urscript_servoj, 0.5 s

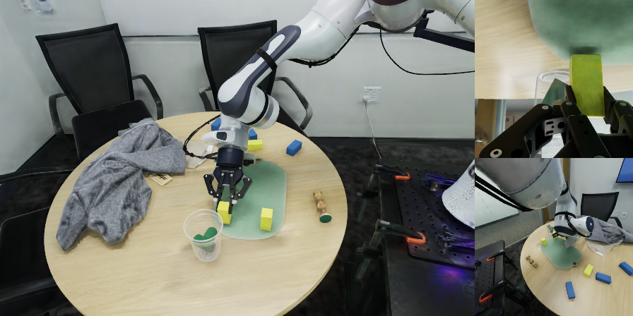R joints -42 64 39 -99 18 132 -126, 594 103 56, -9 79 -60, -100 -8 3, 29. Camera 405 574 651, 23 -73 -64, -96 -27 -3
servoj([-0.7351, 1.1239, 0.6859, -1.7251, 0.3212, 2.3064, -2.2002])
rq_move(171)

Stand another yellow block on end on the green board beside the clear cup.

servoj([-0.7181, 1.1330, 0.6710, -1.7046, 0.3109, 2.3096, -2.2019])
rq_move(255)
